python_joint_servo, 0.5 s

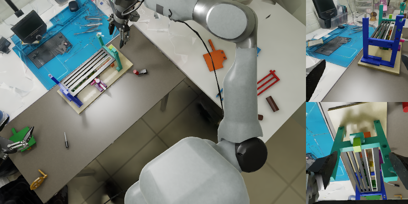R joints -120 -67 71 61 -113 14 70, 609 -115 176, -1 37 -93, -100 -3 0, 75. L joints 116 3 -63 -84 -84 -15 56, 510 356 178, 57 -78 -25, -80 -59 1, 100. Camera 98 34 1074, 22 -14 -96, -55 -84 0
right.servo_j([-2.091, -1.175, 1.240, 1.059, -1.974, 0.240, 1.229])
right.gripper.move(0.075)
left.servo_j([2.025, 0.056, -1.093, -1.473, -1.467, -0.261, 0.979])
left.gripper.move(0.100)

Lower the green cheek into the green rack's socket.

right.servo_j([-1.950, -0.811, 1.205, 1.387, -1.554, 0.592, 0.915])
right.gripper.move(0.080)
left.servo_j([2.106, -0.630, -1.247, -2.053, -1.047, 0.118, 0.273])
